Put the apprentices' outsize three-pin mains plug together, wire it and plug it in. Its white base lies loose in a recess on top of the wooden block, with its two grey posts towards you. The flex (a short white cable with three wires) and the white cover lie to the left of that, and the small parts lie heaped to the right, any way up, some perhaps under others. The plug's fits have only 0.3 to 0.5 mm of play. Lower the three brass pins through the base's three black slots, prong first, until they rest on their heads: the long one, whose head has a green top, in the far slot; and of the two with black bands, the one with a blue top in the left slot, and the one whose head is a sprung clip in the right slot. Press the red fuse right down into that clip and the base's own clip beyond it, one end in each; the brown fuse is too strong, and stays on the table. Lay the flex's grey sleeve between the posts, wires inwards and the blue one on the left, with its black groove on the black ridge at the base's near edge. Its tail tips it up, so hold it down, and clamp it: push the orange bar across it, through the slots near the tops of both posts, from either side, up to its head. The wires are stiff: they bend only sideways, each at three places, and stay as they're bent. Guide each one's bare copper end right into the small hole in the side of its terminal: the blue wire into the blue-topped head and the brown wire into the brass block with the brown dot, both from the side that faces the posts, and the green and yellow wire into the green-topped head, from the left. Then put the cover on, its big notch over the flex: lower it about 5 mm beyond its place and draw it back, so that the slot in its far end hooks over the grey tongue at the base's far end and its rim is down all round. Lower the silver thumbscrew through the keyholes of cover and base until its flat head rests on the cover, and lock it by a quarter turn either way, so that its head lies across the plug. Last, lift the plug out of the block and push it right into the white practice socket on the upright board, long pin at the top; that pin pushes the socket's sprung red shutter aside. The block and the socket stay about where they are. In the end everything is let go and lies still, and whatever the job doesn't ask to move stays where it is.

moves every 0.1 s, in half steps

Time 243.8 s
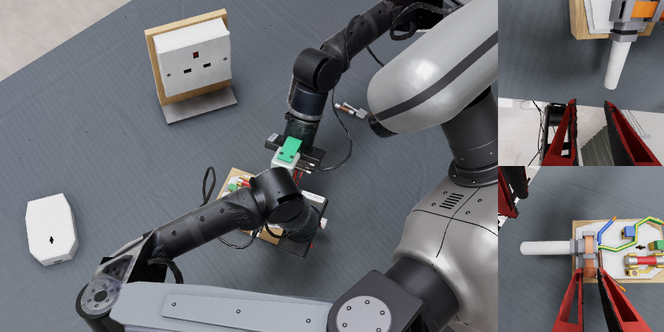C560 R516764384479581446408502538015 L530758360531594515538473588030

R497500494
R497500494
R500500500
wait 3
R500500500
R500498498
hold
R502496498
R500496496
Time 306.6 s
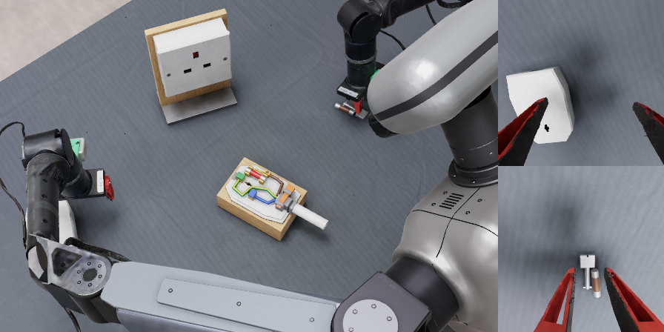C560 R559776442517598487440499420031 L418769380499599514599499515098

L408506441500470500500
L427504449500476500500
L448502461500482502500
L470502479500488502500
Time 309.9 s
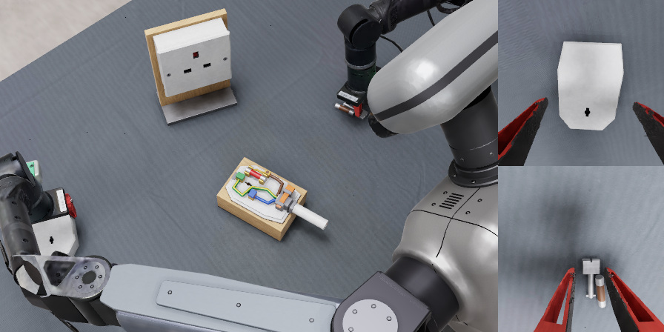C560 R559780443517598488440500420031 L404769370496599513595500530098

R499510494
R500510496
R499510494
R500508496
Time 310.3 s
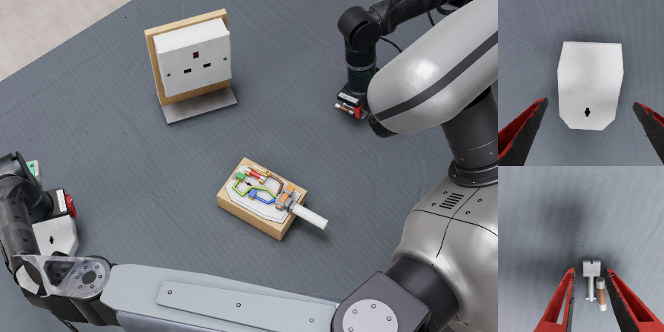C560 R560781442517598488440500420031 L404769370496599513595500530098

R499508494
R500508496
R500508496
R500508496
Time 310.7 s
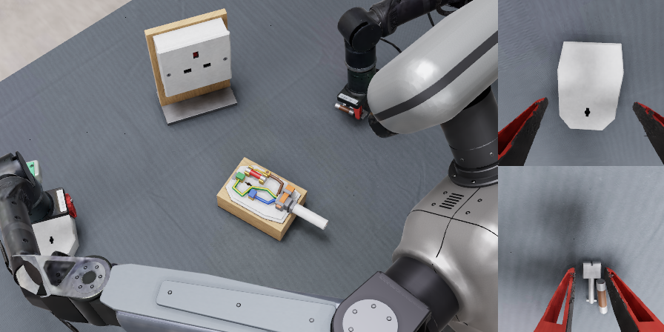C560 R560782442517598488440500420031 L404769370496599513595500530098

R499510494
R500508496
R500506496
R500500500
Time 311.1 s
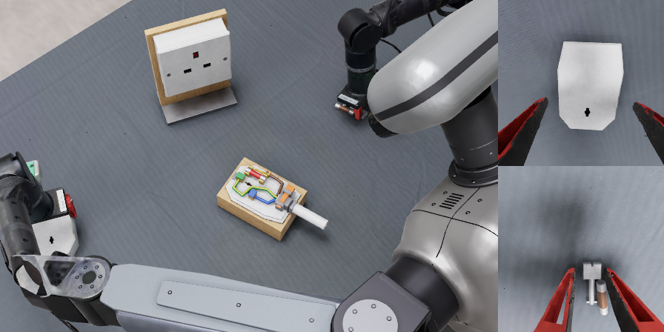C560 R560783442517598488440500420031 L404769370496599513595500530098

hold
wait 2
R504502500
R506500499502502500500
R504500498502502500470
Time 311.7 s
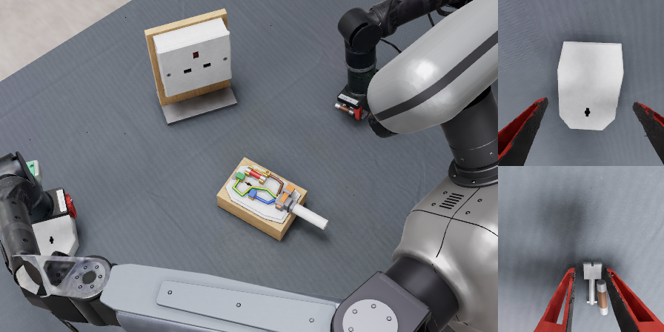C560 R560782443517598488440500420026 L404769370496599513595500530098

R504500500500500500470
R504500498500500500480
R504500498500500500480
R504500498500500500480
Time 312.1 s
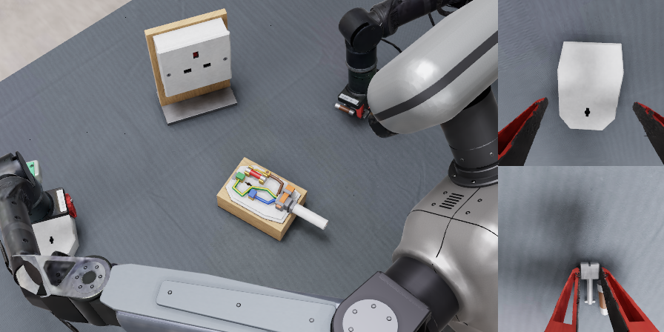C560 R560782442517598488440500420021 L404769370496599513595500530098

R504498502
R505496506
R507496511
R510498517
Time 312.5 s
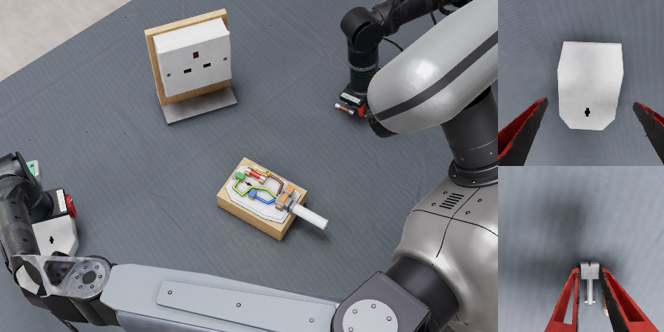C560 R561782444517598488440501420021 L404769370496599513595500530098

R512498519
R512498519
R507498513
R505500512
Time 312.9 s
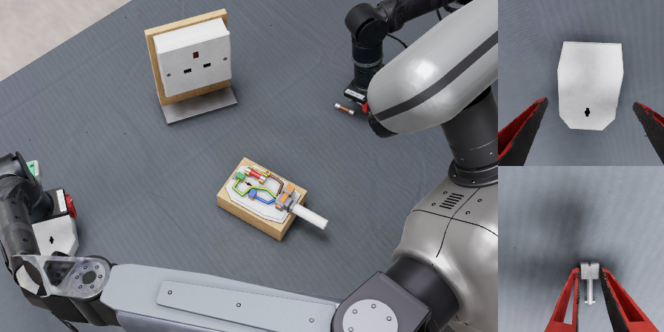C560 R563782446517598488440501420021 L404769370496599513595500530098

R503504510
R503502508
R503502506
R503500506500500500514
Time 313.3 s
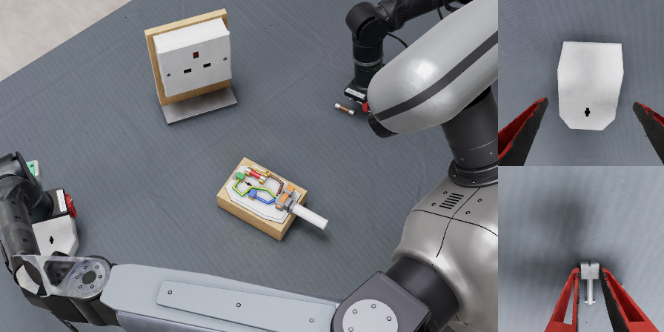C560 R563782446517598488440500420022 L404769370496599513595500530098

R501500506500500500511
R500500504500502500509
hold
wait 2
R494498503
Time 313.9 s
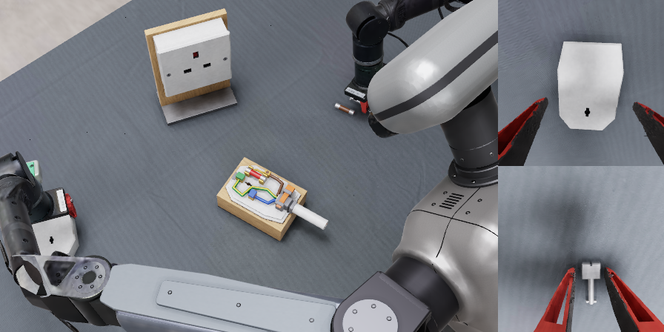C560 R564782447517598488440500420031 L404769370496599513595500530098

R490496505
R490496503500498500500
R488496503
R486496501
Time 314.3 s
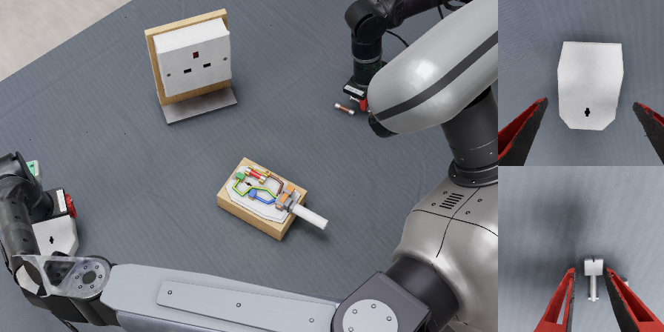C560 R563782448517598488439500420031 L404769370496599513595500530098

R486496501
R488496501
R490496501
R490496501
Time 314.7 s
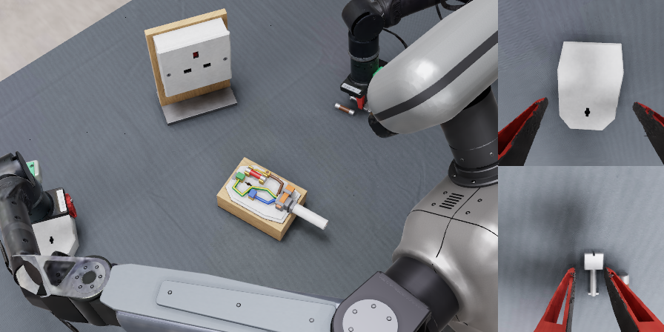C560 R562782449517598488440500420031 L404769370496599513595500530098

R490496499
R488498499
R490498499
R490496499
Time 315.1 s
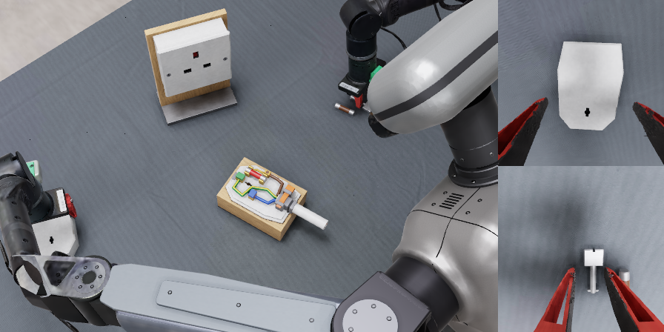C560 R561782450517598488440500420031 L404769370496599513595500530098

R492496499
R492496499
R492496499
R490496499
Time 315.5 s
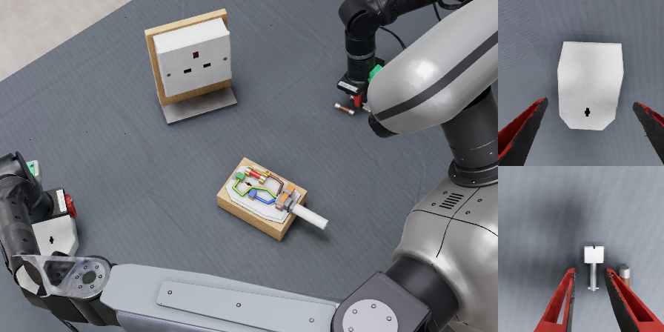C560 R560782451517598488439500420031 L404769370496599513595500530098

R490496499
R490496499
R492496499
R492498499
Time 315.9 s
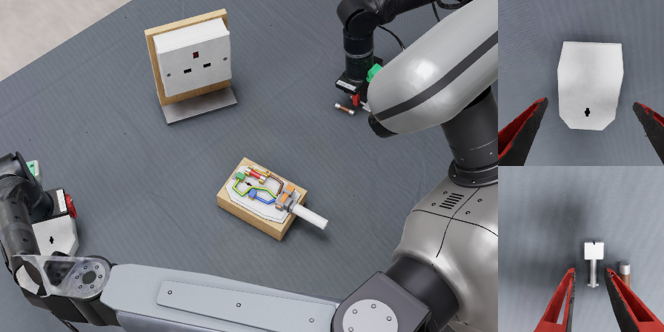C560 R559782451517598488440500420031 L404769370496599513595500530098

R492498499
R492498497500498500489
R493496495500498500490
R493496495500498500494
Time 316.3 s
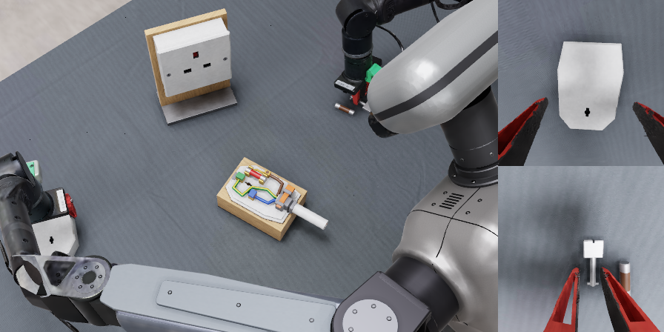C560 R559782451517598488440500420022 L404769370496599513595500530098

R496496496
R496496496
R498496496
R498498498
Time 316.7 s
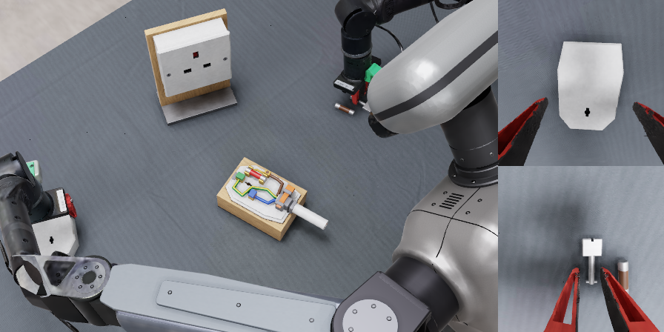C560 R558782451517598488440501420022 L404769370496599513595500530098

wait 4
R500502500
R500504498
R500506498
R500508498
R500508498
